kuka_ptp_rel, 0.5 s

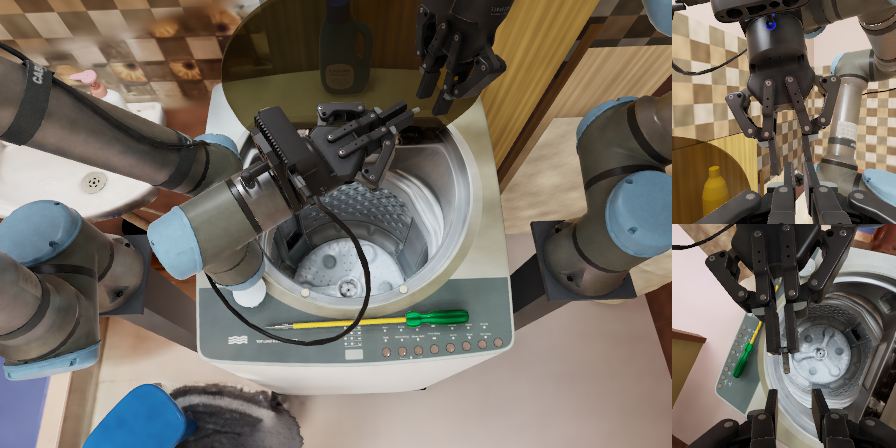R joints -6 -65 -107 -89 106 -30, 96 -120 368, -25 21 -94, 89 43 -15, 31. L joints -168 -99 -137 59 108 1, 65 -74 374, 49 -87 8, -87 -49 0, 11. Camera -274 5 824, 40 1 -92, -3 -100 -2

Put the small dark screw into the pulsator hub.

R: PTP_REL {A1 -20.73, A2 11.36, A3 -16.48, A4 23.10, A5 22.83, A6 -14.29}
R: GRIP(32.4)
L: GRIP(0.4)
